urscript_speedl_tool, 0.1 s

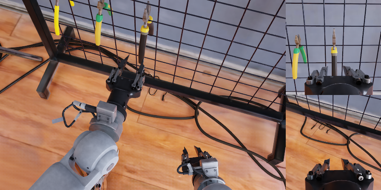R 147 1080 293, -9 74 66, 99 0 14, 29. L -21 843 476, 28 22 93, 96 -1 -29, 40. Camera 1254, 0 92 40, 100 0 0

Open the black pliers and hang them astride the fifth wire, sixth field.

halt
